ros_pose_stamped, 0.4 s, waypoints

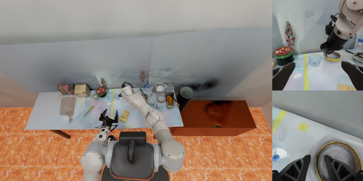R 589 109 38, 46 21 -87, 43 -90 0, 27. L 360 196 165, 96 -15 -24, -15 -99 2, 82. Camera -81 -35 1263, 50 3 -87, 1 -100 -2
right_pose: {position: {x: 0.5888, y: 0.1093, z: 0.0380}, orientation: {x: -0.942, y: -0.211, z: -0.254, w: 0.055}}
right_gripper: {position: 0.0270}
left_pose: {position: {x: 0.3597, y: 0.1962, z: 0.1652}, orientation: {x: 0.786, y: -0.054, z: 0.613, w: 0.054}}
left_gripper: {position: 0.0824}

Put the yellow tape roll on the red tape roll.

right_pose: {position: {x: 0.5885, y: 0.1090, z: 0.0191}, orientation: {x: -0.942, y: -0.211, z: -0.254, w: 0.056}}
right_gripper: {position: 0.0000}
